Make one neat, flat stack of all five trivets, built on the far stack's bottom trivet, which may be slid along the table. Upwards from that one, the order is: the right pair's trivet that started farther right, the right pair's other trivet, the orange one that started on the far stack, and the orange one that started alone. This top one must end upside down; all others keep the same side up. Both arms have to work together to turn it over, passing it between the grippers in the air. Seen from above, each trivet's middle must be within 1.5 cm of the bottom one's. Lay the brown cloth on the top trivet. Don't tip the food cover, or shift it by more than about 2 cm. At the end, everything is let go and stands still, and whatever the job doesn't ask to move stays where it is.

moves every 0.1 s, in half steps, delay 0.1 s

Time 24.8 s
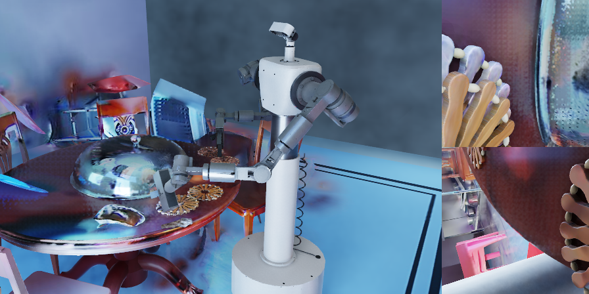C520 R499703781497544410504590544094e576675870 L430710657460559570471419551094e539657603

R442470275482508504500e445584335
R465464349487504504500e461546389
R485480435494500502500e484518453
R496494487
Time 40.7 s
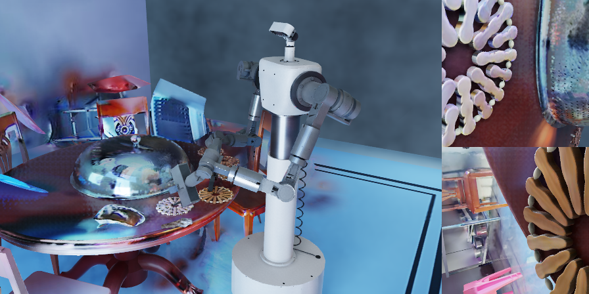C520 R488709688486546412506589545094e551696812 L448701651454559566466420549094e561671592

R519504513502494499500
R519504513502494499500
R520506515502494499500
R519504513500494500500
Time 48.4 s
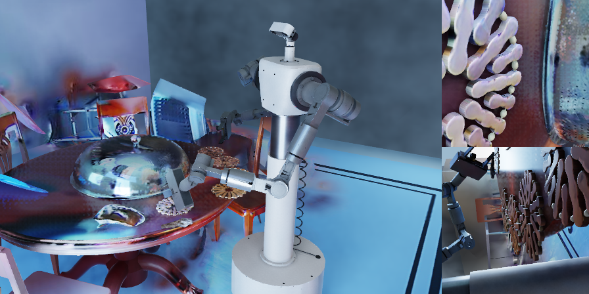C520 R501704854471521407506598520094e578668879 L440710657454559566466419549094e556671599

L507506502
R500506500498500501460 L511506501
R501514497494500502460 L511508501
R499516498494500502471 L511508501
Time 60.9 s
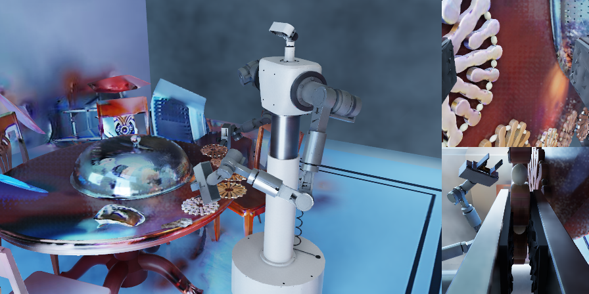C520 R504713829478507403500600507006e579676867 L472702658460559570471419551057e577678587

R547454394501490502495e575480471
R546442392497490503495e568478471
R544434399495492504495e563478473
R541434413494494502495e555478475
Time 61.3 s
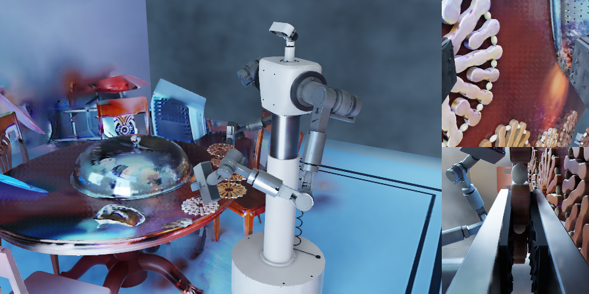C520 R514702807485507401498600507006e593673861 L472702658460559570471419551057e577678587

R532444432494496502495e542482482
R520466460e526488489
R508488485e511494496
hold
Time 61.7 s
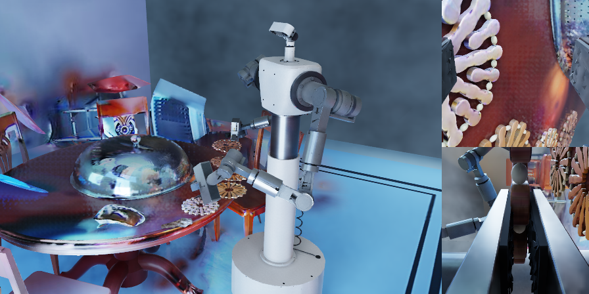C520 R519692795488504401496600504006e601669858 L472702658460559570471419551057e577678587

hold
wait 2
R499508466499498496495e499510484
R495524377499494490495e493534441
R488522274498492488495e485556391
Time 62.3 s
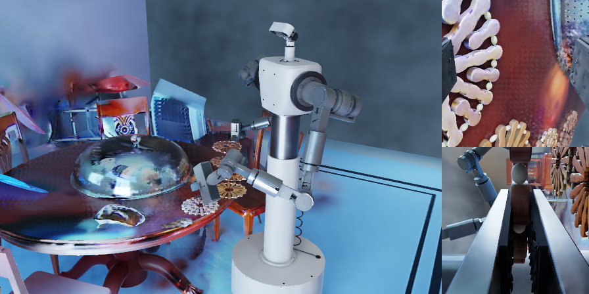C520 R519694788489504401499600504006e601671854 L472702658460559570471419551057e577678587

R485492212497490492495e476562358
R488448203496490501495e466556351
R491416250493492511495e465540370
R496430349495496510495e475520420
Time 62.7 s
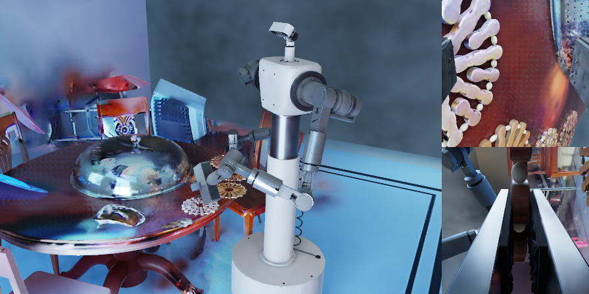C520 R517687726496502400502600502006e596682828 L472702658460559570471419551057e577678587

R497466440e491506467
R499494490
hold
hold
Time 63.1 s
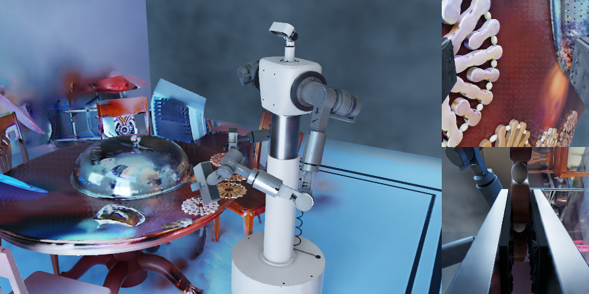C520 R516683718497501400499600501006e593684820 L472702658460559570471419551057e578678587

hold
L507498508502504499500e500500500
L525492530509512501500e503502501
L542482551517522507500e509506503
L556470566526528508500e515510506
L561454568531528511500e515510508
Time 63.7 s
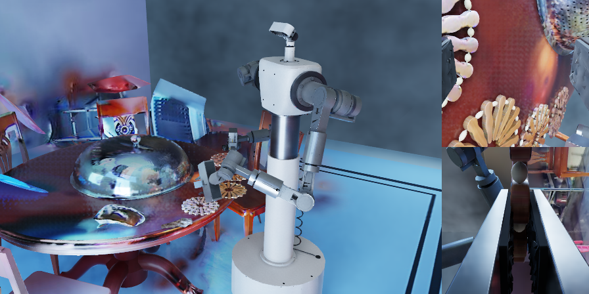C520 R516683718497501400499600501006e593684820 L480697667469548582482412545057e579679588

L559444563534526514500e519510506
L553442552534522514500e517510507
L539448535527516512500e515508506
L523468518517508507500e509504503
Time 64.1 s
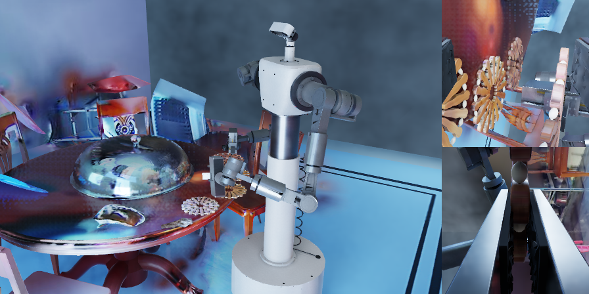C520 R516683718497501400499600501006e593684820 L490687677479527594496404527057e582681589

L508486506507502502500e504502501
hold
hold
hold
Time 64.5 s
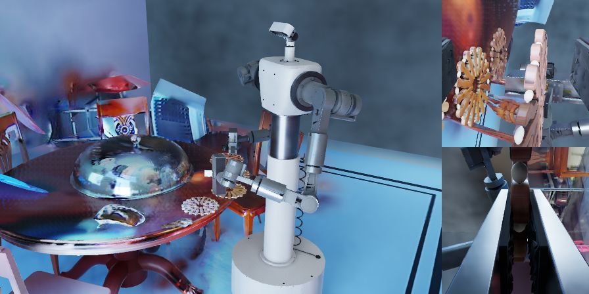C520 R516683718497501400499600501006e593684820 L493684679481522596499402522057e584682590

hold
L524502515507506502500e511506503
L576502544523516501500e537516509
L608496559537520498500e556524511
L588492543532514496500e549518509
L537496517514504497500e525508504
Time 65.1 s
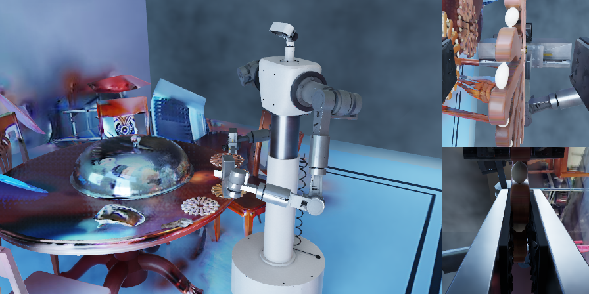C520 R516683718497501400499600501006e593684820 L510683689492502600500400502057e590684591

L508500504
hold
hold
hold
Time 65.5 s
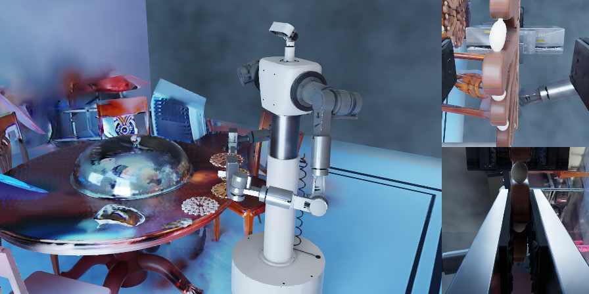C520 R516683718497501400499600501006e593684820 L511683689492500600500400500057e592685591

hold
L500500500500500500460
L500500500500500500460
L498500501500500500462
L500500500500500500478
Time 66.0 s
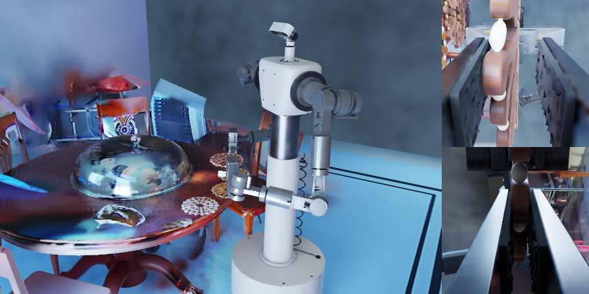C520 R516683718497501400500600501006e593684820 L511683689492500600500400500013e592685591

L500500500500500500495
L500500500500500500495
L500500500500500500495
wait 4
R501500502500500500540
R501500504500500500540
R501500502499500498540
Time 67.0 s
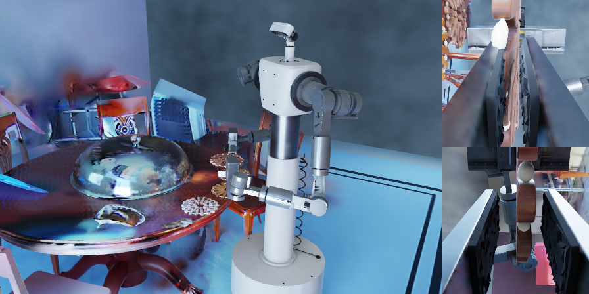C520 R516683718497501400499600501033e593684820 L510683689492501600500400501006e592685591

R500500500499500498540
R500500500500500500537
R500500500500500500516
hold
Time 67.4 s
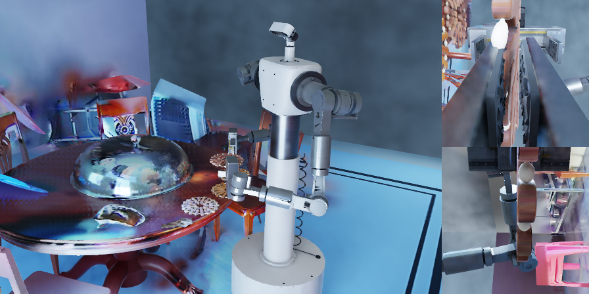C520 R516683719497500400499600500092e593684820 L510683689492501600500400501006e592685591

hold
hold
L496502493502496499495e505500496
L484510478509486501495e526500489
L470522453513472502495e549500482
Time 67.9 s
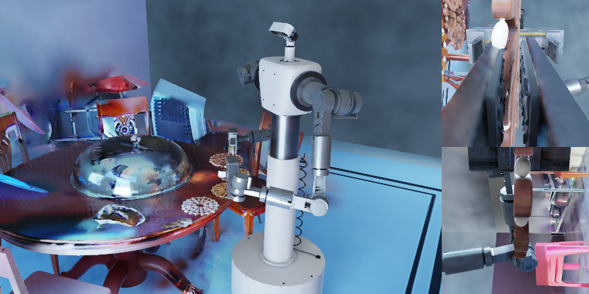C520 R516683719497500400499600500094e593684820 L510683688489499599501400499006e594685590

L457540426513458500495e569498473
L450562399510448499495e582494469
L453584378503444497495e585490470
L462598367496444493495e581486471
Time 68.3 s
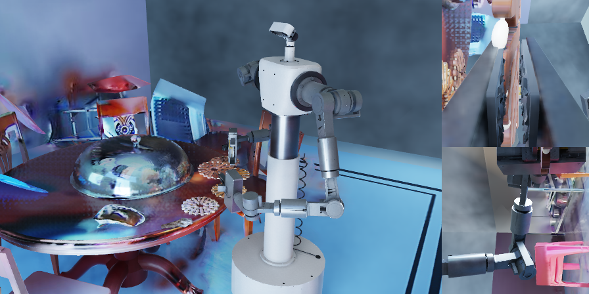C520 R516683719497500400499600500094e593684820 L500693671458490590505400491005e608684585

L477604367491448490495e573482472
L490590387488460489495e558484477
L500558430491476492495e535490486
L502524474497492497495e513496494
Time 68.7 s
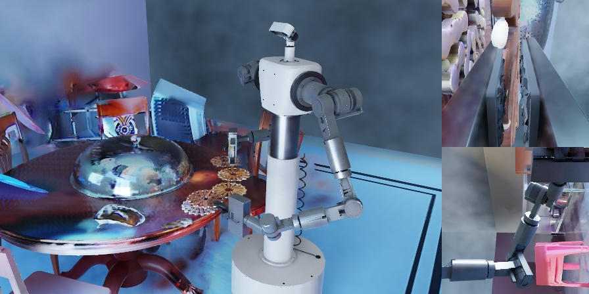C520 R516683719497500400499600500094e593684820 L495713645430499571500400500006e621681580

L501506496
hold
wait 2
R496504508e504498499
R490514527502504499500e509494501
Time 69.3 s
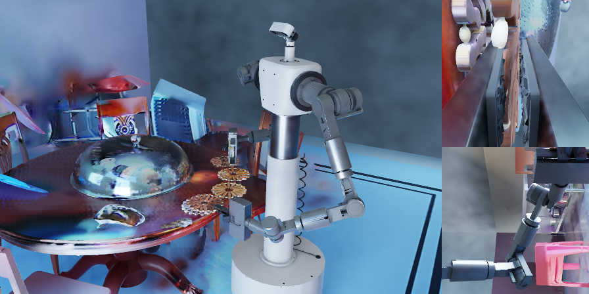C520 R516683719497501400499600501094e594684820 L495714643429500570500400501006e622681579

R482524554503508497500e516490503
R479536583504512494500e523486505
R478542606504514494500e525482506
R483546628507516496500e528480508
